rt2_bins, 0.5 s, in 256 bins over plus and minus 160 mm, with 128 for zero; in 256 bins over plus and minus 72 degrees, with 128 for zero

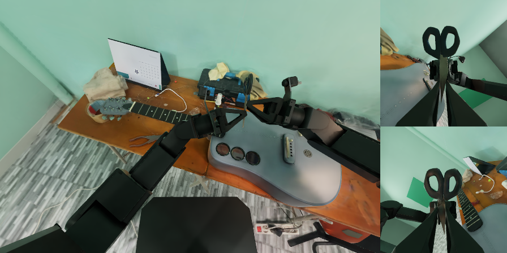R 482 -139 231, 26 96 11, 50 -4 -86, 16. L 462 -118 215, 20 -96 19, -55 5 83, 11. Base. Camera 217 28 573, 50 0 -87, 0 -100 0

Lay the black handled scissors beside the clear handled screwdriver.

0 128 128 129 128 128 128 165 127 126 128 128 128 128 255 128 128 128
